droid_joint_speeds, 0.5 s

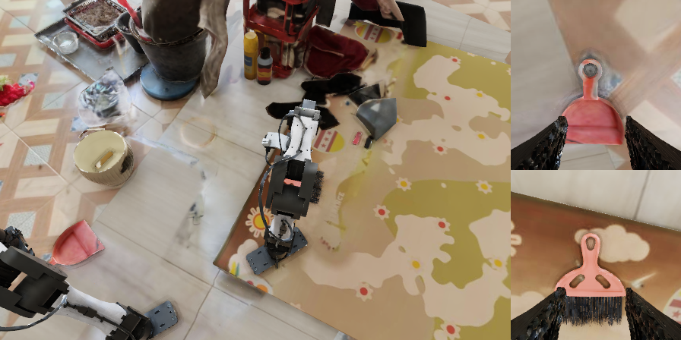R joints -44 90 70 -68 -11 -89, 223 -397 123, 15 12 -98, 70 -71 2, 53. L joints 28 114 100 -74 -4 -76, 332 427 116, -2 7 -100, 97 26 0, 54. Camera -185 -43 1027, 42 -24 -88, -50 -87 0

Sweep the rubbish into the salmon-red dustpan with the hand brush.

[0.00, 0.01, 0.01, 0.00, 0.00, 0.00, 0.43, 0.00, 0.01, 0.00, 0.00, 0.00, 0.00, 0.42]
